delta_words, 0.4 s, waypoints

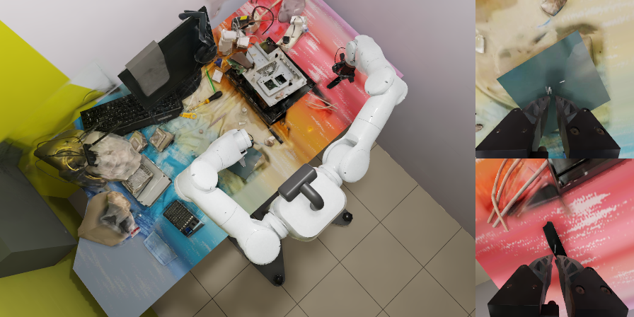R 506 1436 707, 0 100 -1, -25 1 97, 9. L -13 1444 309, 0 100 0, 44 0 -90, 8. Camera 1494, -1 98 20, 100 1 0

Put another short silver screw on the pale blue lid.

R right 0 tipaway 0 open 1 L right 1 down 8 tipaway 0 close 1
